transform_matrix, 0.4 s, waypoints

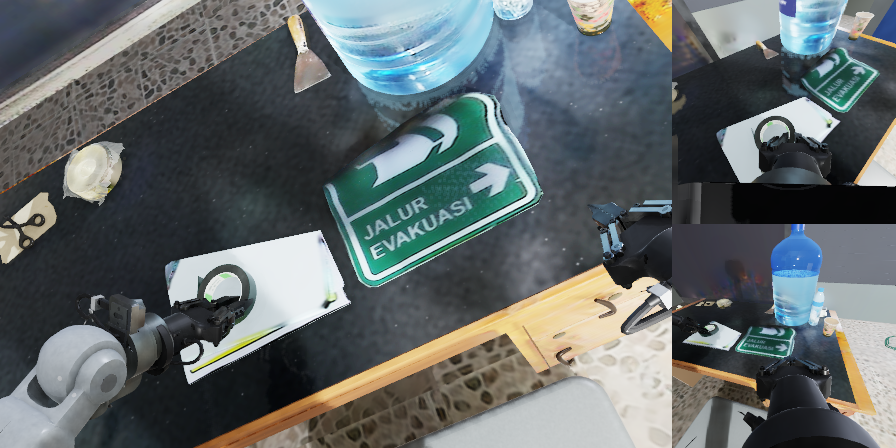R 307 -340 196, 78 18 -60, 23 -97 0, 0. L 477 143 45, 42 -40 -82, -68 -73 0, 16. Camera 41 -244 849, 50 22 -84, -29 -87 -40
right matrix: 0.587 0.233 0.775 0.307 0.144 -0.972 0.183 -0.340 0.797 0.004 -0.604 0.196; gripper: 0.000
left matrix: 0.598 -0.683 0.419 0.477 -0.557 -0.730 -0.396 0.143 0.577 0.003 -0.817 0.045; gripper: 0.016

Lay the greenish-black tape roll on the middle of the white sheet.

right matrix: 0.587 0.233 0.775 0.307 0.144 -0.972 0.184 -0.340 0.797 0.003 -0.605 0.196
left matrix: 0.593 -0.690 0.416 0.487 -0.562 -0.724 -0.400 0.131 0.577 0.003 -0.817 0.031; gripper: 0.000
